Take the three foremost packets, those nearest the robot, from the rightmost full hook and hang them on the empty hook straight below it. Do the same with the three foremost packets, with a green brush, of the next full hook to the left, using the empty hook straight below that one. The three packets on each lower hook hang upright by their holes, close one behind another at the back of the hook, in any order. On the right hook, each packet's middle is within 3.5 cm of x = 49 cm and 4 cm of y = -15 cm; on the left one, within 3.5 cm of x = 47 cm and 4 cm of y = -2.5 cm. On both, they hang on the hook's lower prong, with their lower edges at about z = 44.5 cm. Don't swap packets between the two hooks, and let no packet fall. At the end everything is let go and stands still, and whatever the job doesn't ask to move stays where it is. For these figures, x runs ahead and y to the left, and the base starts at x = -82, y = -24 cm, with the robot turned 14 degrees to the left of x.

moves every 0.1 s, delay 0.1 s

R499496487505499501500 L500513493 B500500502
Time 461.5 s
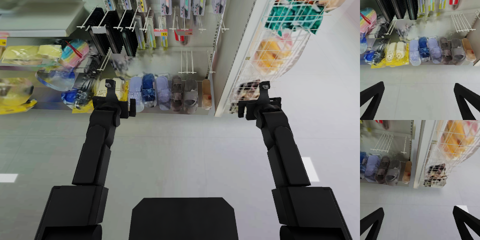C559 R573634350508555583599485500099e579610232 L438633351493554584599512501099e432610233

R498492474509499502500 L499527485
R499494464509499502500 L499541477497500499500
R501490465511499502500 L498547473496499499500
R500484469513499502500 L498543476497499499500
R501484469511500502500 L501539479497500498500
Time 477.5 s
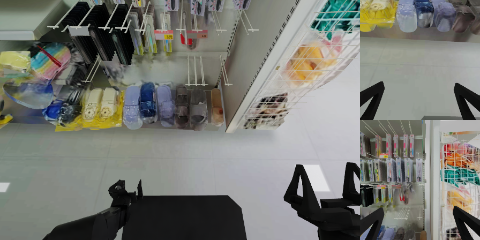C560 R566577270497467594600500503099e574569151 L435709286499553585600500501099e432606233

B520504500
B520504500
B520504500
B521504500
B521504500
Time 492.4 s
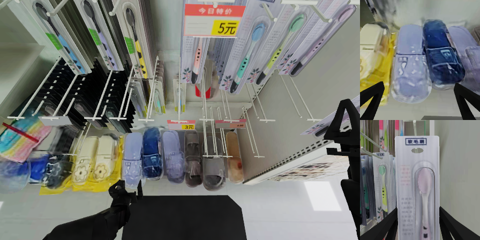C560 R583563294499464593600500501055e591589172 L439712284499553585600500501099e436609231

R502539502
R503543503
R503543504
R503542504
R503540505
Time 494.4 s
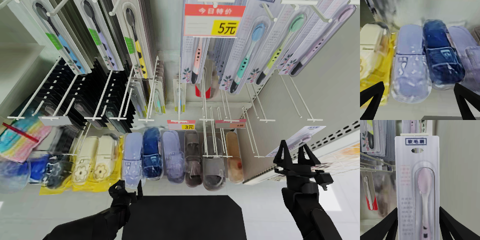C560 R588618298499466594600500500055e587597183 L439712284499553585600500501099e436609231

R499508501
R499507502
R499504502
R498501501
R498500501
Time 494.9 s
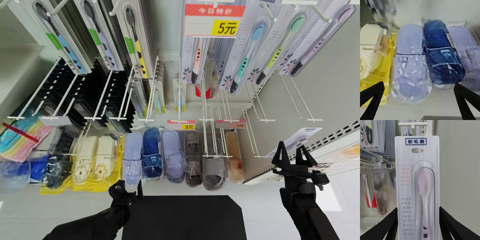C560 R588621298500467594600500500055e587598185 L439712284499553585600500501099e436609231

R498500501
R498499501
R498498501
R498499501
R499498501
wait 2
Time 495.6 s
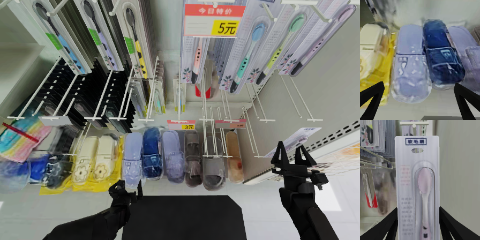C560 R588621298499467594600500501055e587599186 L439712284499553585600500501099e436609231

hold
R499497511501499500490
R497495522502499500490
R498495527
R500500522
R502505517
R502506517
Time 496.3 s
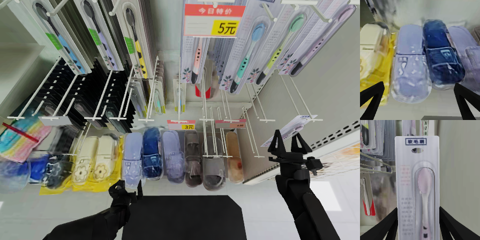C560 R586618308498463593600500502055e587602193 L439712284499553585600500501099e436609231

R501503526
R501503536
R501500533
R502503530
R502503532
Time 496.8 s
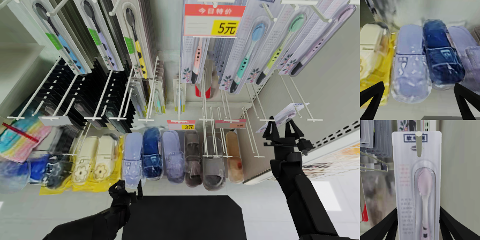C560 R586619321498464593600500502055e587605205 L439712284499553585600500501099e436609231

R502502531
R502503531
R502504532
R502503530
R501503531
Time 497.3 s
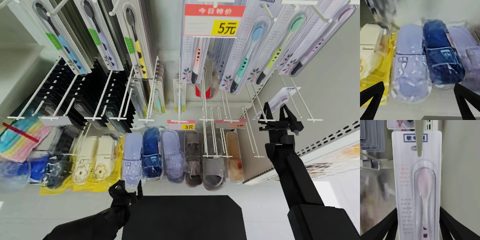C560 R585619337498464593600500502055e587606220 L439712284499553585600500501099e436609231

R501504532
R501503531
R501504529
R501504527
R501504527
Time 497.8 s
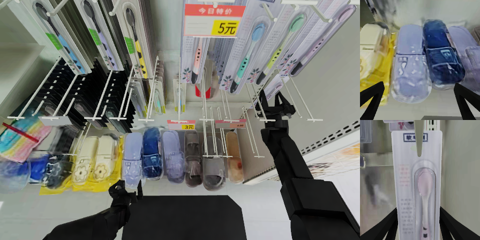C560 R585619353498464593600500502055e586606235 L439712284499553585600500501099e436609231

R500504518
R501504514
R500504512
R500504513
R500504510
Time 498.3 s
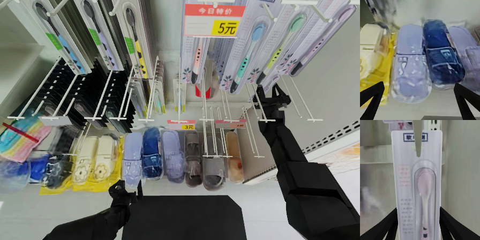C560 R585619361498464593600500502055e586604244 L439712284499553585600500501099e436609231

R500504508
R501504507
R501504507
R500504508
R500504505
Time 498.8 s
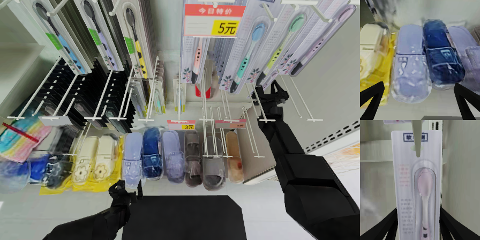C560 R585619365498464593600500502055e586603249 L439712284499553585600500501099e436609231

R500504502
R500504499
R501504499
R500503499
R500503499
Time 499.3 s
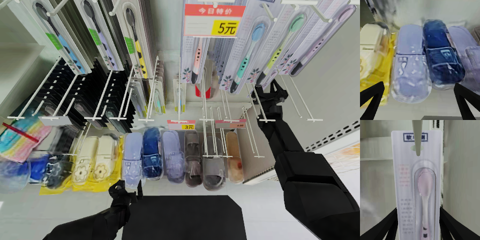C560 R585620366498464593600500502055e585602251 L439712284499553585600500501099e436609231

hold
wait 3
R500500505
R500500510
R500499510500501500515
R500499506500500500515
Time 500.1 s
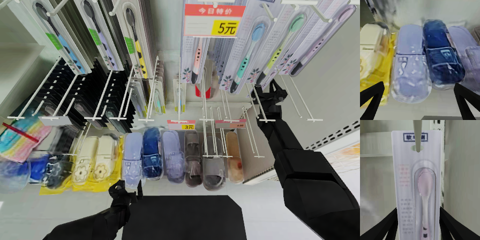C560 R585620367499465594600500501056e585601252 L439712284499553585600500501099e436609231

R500500501500500500512
hold
R502499500
R501499500
R501498501
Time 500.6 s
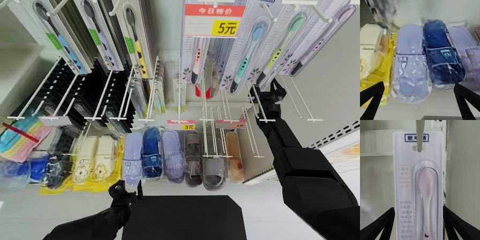C560 R585620368499465594600500501068e585601253 L439712284499553585600500501099e436609231

R501498486
R501498470
R502499458
R506500457
R507492461
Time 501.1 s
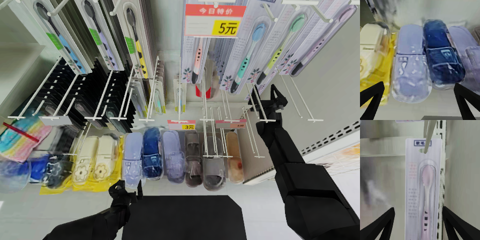C560 R583623357497467594600499503068e585605241 L439712284499553585600500501099e436609231

R507489463503501500500
R507491461
R507494460
R507493460
R507493461
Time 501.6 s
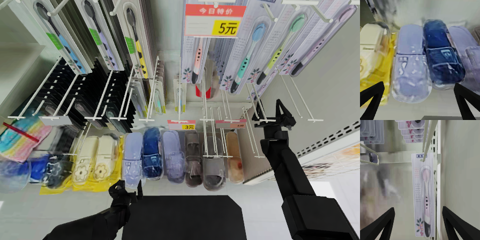C560 R583622337497466594600500503068e585607220 L439712284499553585600500501099e436609231

R507492461
R507493461
R507493476
R507493476
R507491471
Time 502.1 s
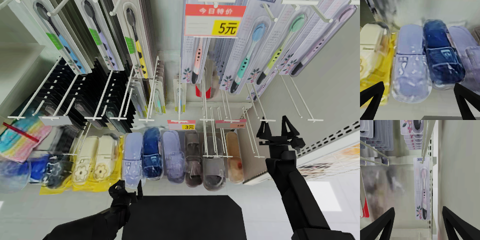C560 R584622322498466594600500503068e585605204 L439712284499553585600500501099e436609231

R507494460
R506496458
R506489461
R505486469
R504478472
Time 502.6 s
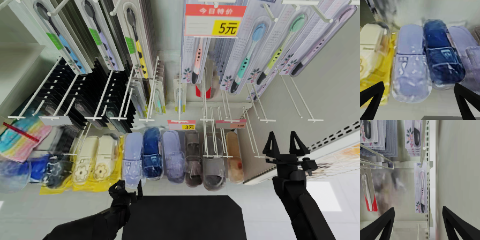C560 R584621305498466594600500502068e585601191 L439712284499553585600500501099e436609231

R503469474
R502453480
R501445488
R499434495504501499500
R499431498503501499500
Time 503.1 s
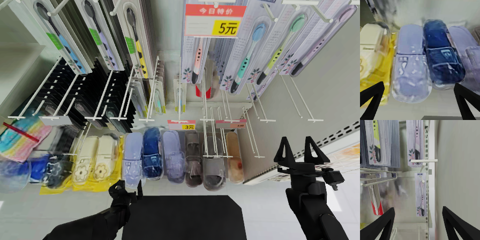C560 R584606297499468595600500502068e585595178 L439712284499553585600500501099e436609231

R498430497503500500500
R497430497504500499500
R497431498504500498500
R497432498504500499500
R497439504504499498500
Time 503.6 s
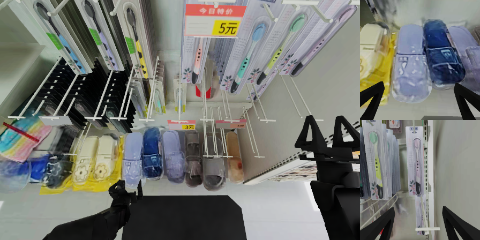C560 R583578297501469595600502499068e586593175 L439712284499553585600500501099e436609231

R496444510504499497500
R497454522504499498500
R497461528504498499500
R498476534503498499500
R497485534503498498500
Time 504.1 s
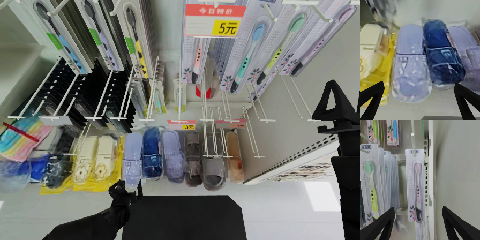C560 R583559307502467595600501499068e589598187 L439712284499553585600500501099e436609231

R499497532
R502501520
R502501516
R501501516
R501499518
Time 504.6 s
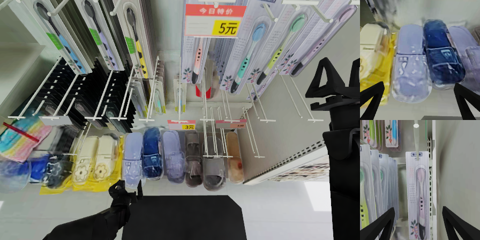C560 R582557318501466594600501500068e590603201 L439712284499553585600500501099e436609231

R501499515
R502501512
R502501510
R502500510
R502500509
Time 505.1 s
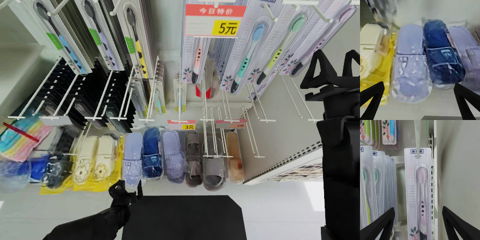C560 R581557323501466594600502500068e590604208 L439712284499553585600500501099e436609231

R502499509
R502499508
R502499505
R502499502
R502500501
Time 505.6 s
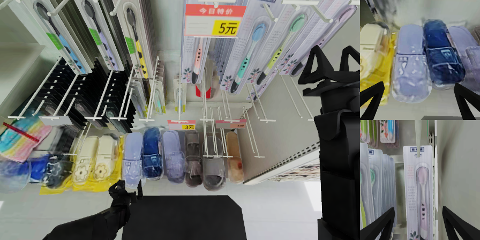C560 R581557326500466594600502500068e590604211 L439712284499553585600500501099e436609231

R502500501
R502500501
R502500501
hold
hold
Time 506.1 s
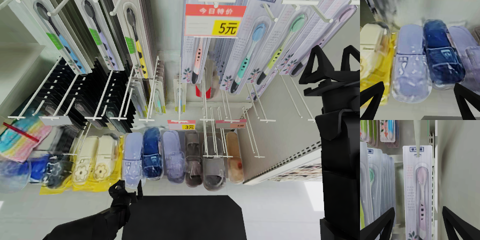C560 R582557326500466594600500500068e591604212 L439712284499553585600500501099e436609231

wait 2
R499498512
R499496524
R499495529
R500498526
R501503519
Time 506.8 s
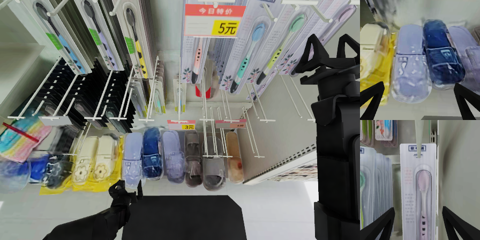C560 R581555335500465594600500500068e592605220 L439712284499553585600500501099e436609231

R501503514
R500502508
R499501505
R499500502500500500478
R500500501500500500478
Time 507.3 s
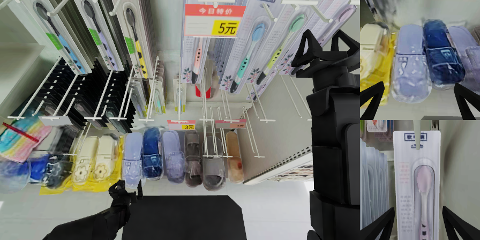C560 R581556340500466594600500500059e592605225 L439712284499553585600500501099e436609231

R500500500500500501488
R500499500500500501492
R499500500500499500492
R500500500501500500492
R501497499
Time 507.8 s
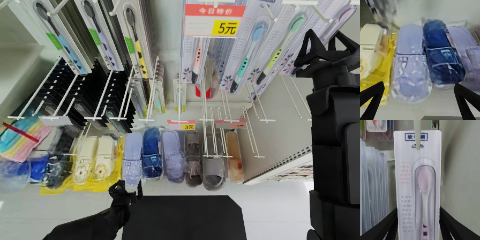C560 R582556340500466594600500500055e592605225 L439712284499553585600500501099e436609231

R501495499
R501494489
R502495479
R502496466
R501496460
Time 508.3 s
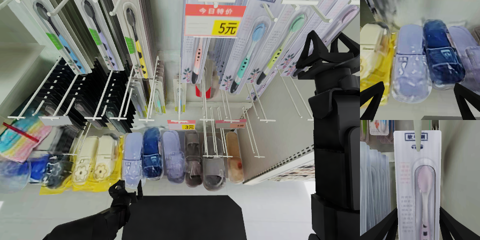C560 R582556336500467594600500500055e592604221 L439712284499553585600500501099e436609231

R500495462
R499494462
R500495460
R500495461
R499495461
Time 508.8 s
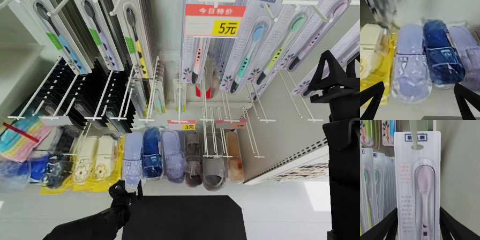C560 R582556319501467594600500500055e592602203 L439712284499553585600500501099e436609231

R499495460
R498495461
R498497461
R498499460
R500502468
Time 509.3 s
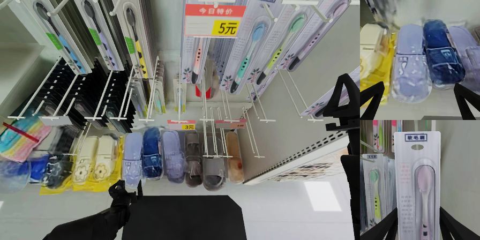C560 R582556300499466594600499500055e591595183 L439712284499553585600500501099e436609231

R501514479
R501524486
R504529491498501502490
R506537498496501502490
R503535501
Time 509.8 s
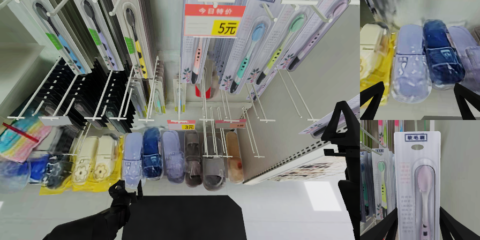C560 R583563294499465594600499501055e587590172 L439712284499553585600500501099e436609231

R504544503497501502490e485505499
R502531501497501503490e486505498
R503529501499502502490
R501530502
R502543504498501502490
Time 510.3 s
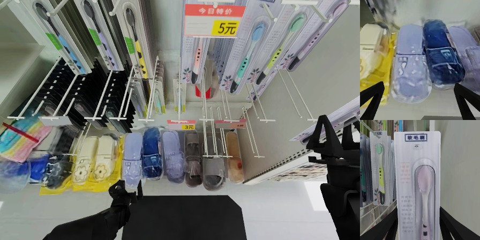C560 R584577295498465594600498501055e585591172 L439712284499553585600500501099e436609231

R501530503498501502490
R500529502
R500531502
R501543504498500503490
R500531502498500503490
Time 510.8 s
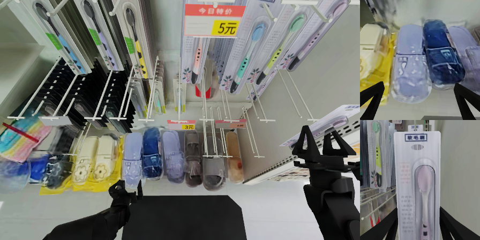C560 R586592296498465594600498501055e584593175 L439712284499553585600500501099e436609231

R500529502
R499532502
R500540504
R499530502
R499524501
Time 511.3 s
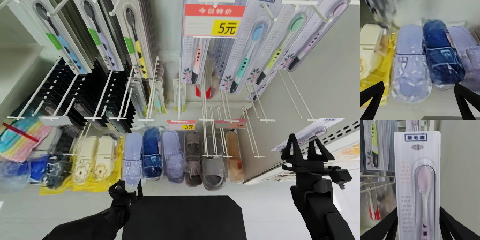C560 R587606297498466594600499501055e584596179 L439712284499553585600500501099e436609231

R498520501
R497521502
R497518501
R497515501
R497512501
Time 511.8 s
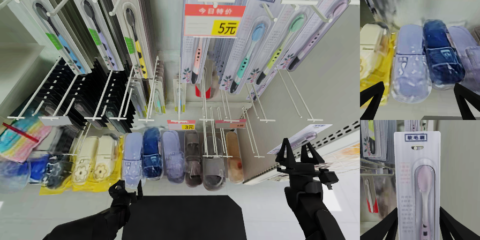C560 R588615298499466594600499501055e584598182 L439712284499553585600500501099e436609231

R496510501
R496509500
R496509500
R496509500
R496506500
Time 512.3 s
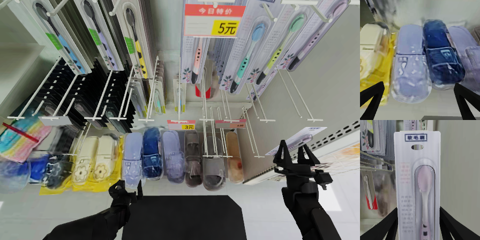C560 R588619298499466594600499501055e584599184 L439712284499553585600500501099e436609231

R496504500
R496501500
R495501500
R495500500
R495500500
R496500500
R497500500
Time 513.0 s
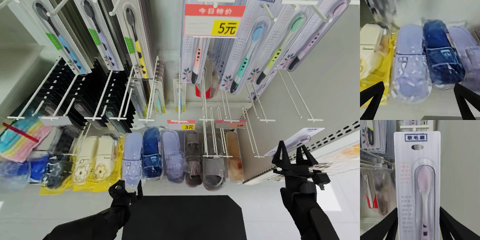C560 R588620298499467594600500501055e584599184 L439712284499553585600500501099e436609231

hold
hold
hold
R500501511
R500502522
R500501528
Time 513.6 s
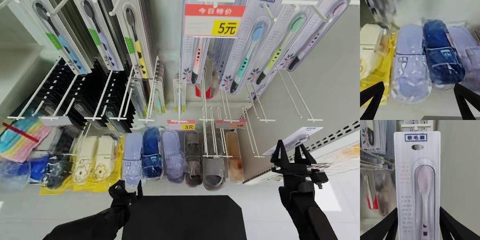C560 R587620301499466594600500501055e583600186 L439712284499553585600500501099e436609231

R501502524
R501504519
R502505518
R502503526
R502502533
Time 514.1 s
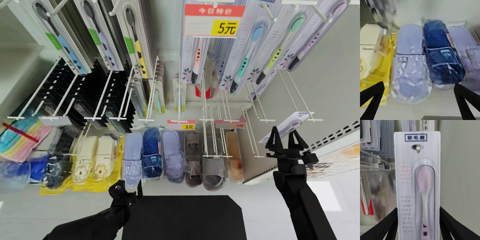C560 R586620314499466594600501502055e583604198 L439712284499553585600500501099e436609231

R502501527
R502502527
R503503530
R503501528
R503500529
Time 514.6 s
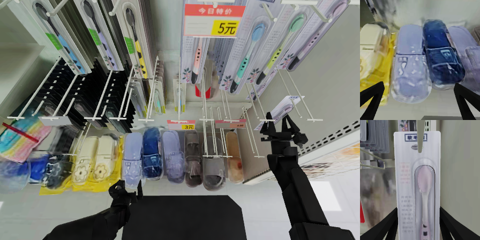C560 R585620329499465594600501502055e583607211 L439712284499553585600500501099e436609231

R504503530
R504502527
R504501528
R504503530
R504502528
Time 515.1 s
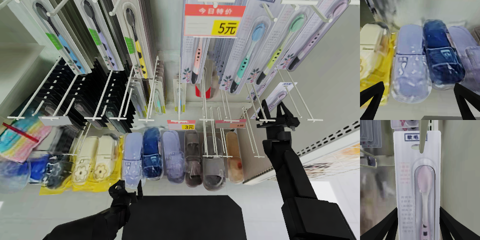C560 R584621341499466594600501502055e583608223 L439712284499553585600500501099e436609231

R504500526
R505503522
R504503524
R504501518
R504504513
